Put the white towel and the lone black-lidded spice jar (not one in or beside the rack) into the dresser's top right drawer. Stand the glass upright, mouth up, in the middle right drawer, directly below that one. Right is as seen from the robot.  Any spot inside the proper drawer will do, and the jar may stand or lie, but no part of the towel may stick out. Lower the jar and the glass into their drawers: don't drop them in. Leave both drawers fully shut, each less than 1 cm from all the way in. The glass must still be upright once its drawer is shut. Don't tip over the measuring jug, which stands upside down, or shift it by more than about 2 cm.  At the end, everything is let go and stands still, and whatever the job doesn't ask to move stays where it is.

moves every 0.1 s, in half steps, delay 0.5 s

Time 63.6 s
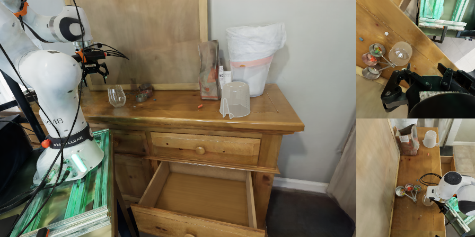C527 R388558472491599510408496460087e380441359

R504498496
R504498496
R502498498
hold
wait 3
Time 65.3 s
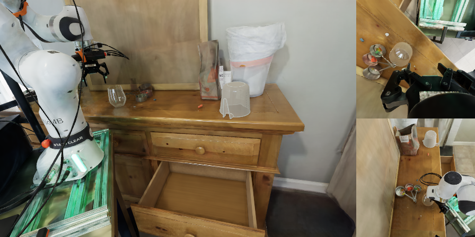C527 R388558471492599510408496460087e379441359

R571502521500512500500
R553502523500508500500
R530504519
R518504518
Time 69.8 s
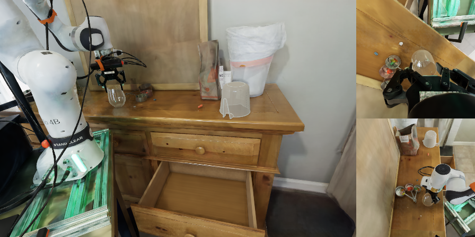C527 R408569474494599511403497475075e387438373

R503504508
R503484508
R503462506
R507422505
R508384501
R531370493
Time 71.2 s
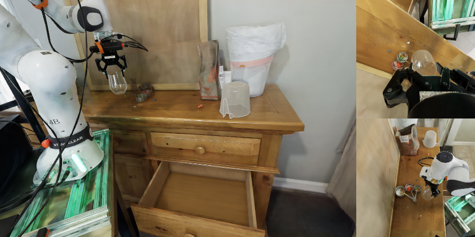C527 R415551475495599511402498479075e380440363

R498482496498492504490
R498482496498494504490
R498482496498494504490
R498482498500494504490
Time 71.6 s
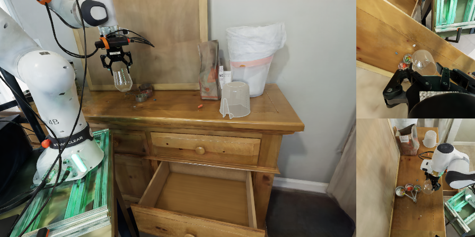C527 R424547471496599512402498479075e379441362

R500488498
R500494498
hold
R496502500
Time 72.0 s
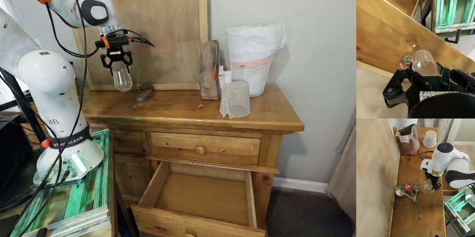C527 R423546471495599511402498478075e379441362

R496502500
R496502502
R496502502
R496502502
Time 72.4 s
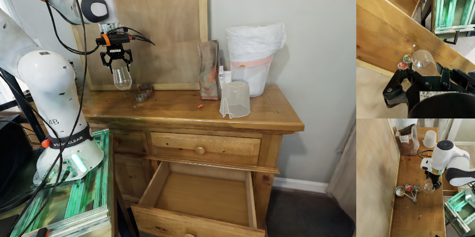C527 R424544471494599511403497476075e379441361

R496502500
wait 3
R522502496498512498490
R543502489496524498490
R594502476494548499490
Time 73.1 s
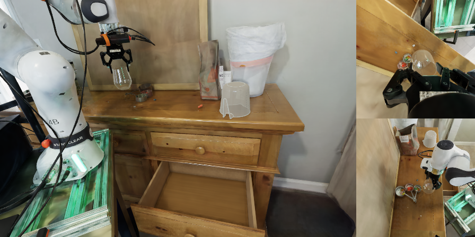C527 R423544471493599511403496476075e379441361

R635502465490568497490
R665504446488580497490
R678504433486586498490
R672506413484580500490
R662506400482572500490
R644508380482558502490
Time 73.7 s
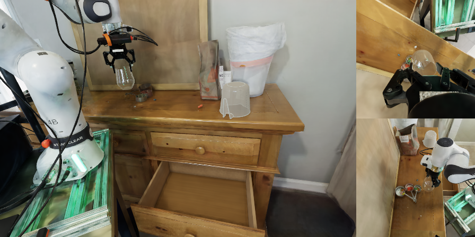C527 R430544469494599511401496488075e379441363

R628510366482548502490
R609512350484534502490
R593514337484524502490
R578518329484514502490
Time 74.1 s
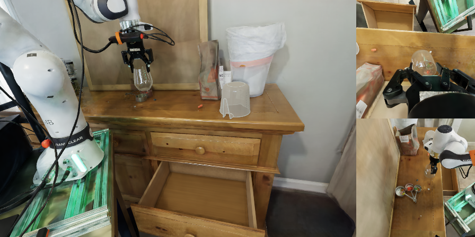C527 R455545458499600507404497527075e379440369

R569522320484506502490
R565530318486500501490
R563538316486498501490
R562564328488498499490
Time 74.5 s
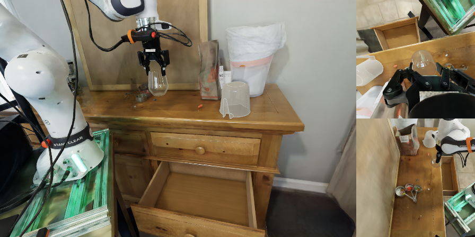C527 R474546437499600501413498548075e382439373

R565588340490498499490
R566626366494496499490
R564652387496496498490
R561676413
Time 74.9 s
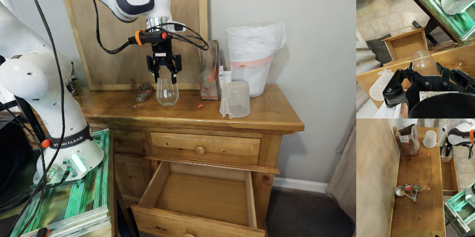C527 R485549411497600495415500553075e384438373

R555692432500496500490
R553700448
R550706456
R552708460504496500490
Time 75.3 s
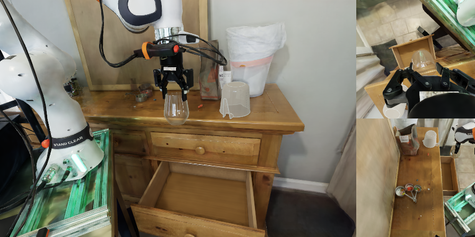C527 R493560387497600492416502553075e393437374

R554708464
R553712470506500497490
R548716475508500497490
R541720486510500497490
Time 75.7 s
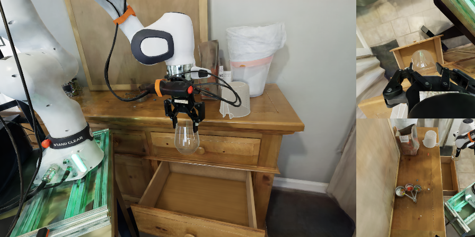C527 R499581377498600492416502553075e414437375

R533724492512500495490
R528726499513498495490
R521726506515496494490
R518716514517494492490
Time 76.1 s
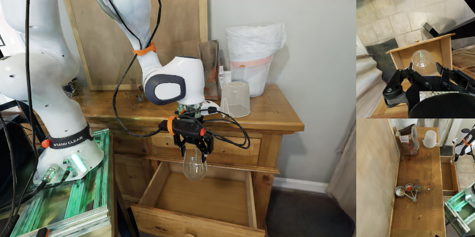C527 R505611370498600495415501552075e447450372

R514704521519494492490
R513678525517496492490
R513654525517496492490
R513620525513496493490
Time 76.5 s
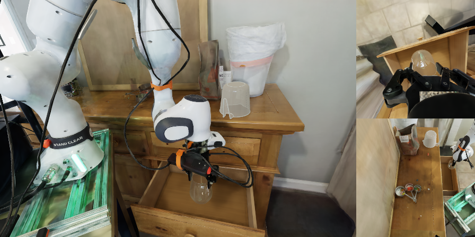C527 R508640367499600500416499554075e470473368

R512594523511496493490
R508572521509496493490
R504556522507496493490
R500548522505496493490
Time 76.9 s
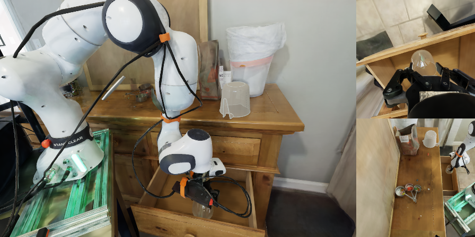C527 R509666367500600506416496554075e481498361

R496544523506496495490
R494540523506496495490
R494538523506496495490
R494530523506496495490
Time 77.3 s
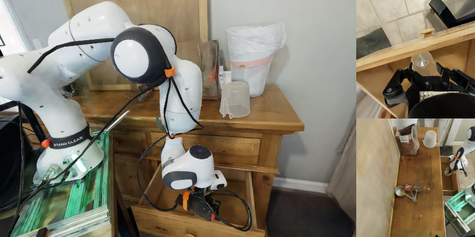C527 R510679367501600509416496554075e482512357

R492522521504496496490
R492516521504496498490
R490512521504496498490
R490512521504496498490
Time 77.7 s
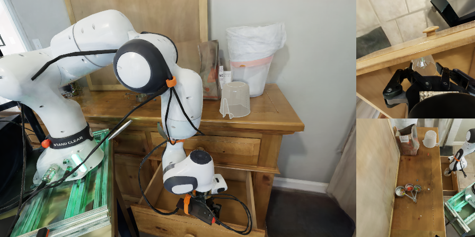C527 R511683367502600510416496554075e482516357

R488512521504496498490
R490510519504496498490
R491508513
R493506507
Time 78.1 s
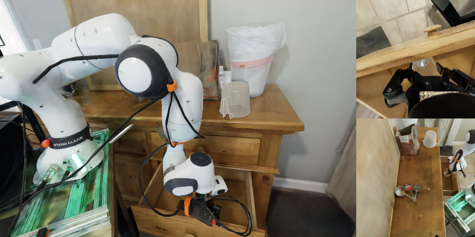C527 R512685367502599510416497554075e483518357

R492506505
R492506503
R492506503
R492506503
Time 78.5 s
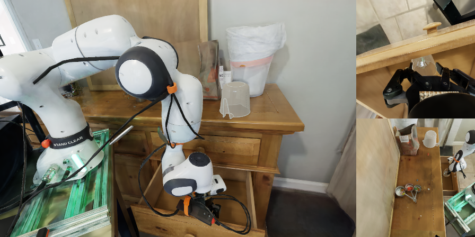C527 R511686369503599511415497553076e483519357

R492506503
R492506503
R492506503
R492506503
R492506503
R492506501
R492506501500500502514
R492506501500502502512
R492506501500502502512
R496504500500502500507
R506496497
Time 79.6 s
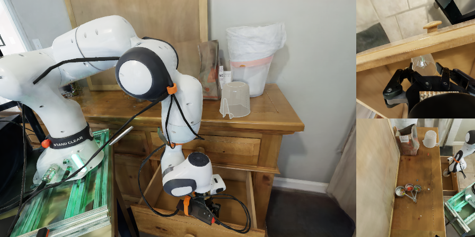C527 R511686370504599511414497552076e483520357

R513492495
R512492495
R510492495
R504492498
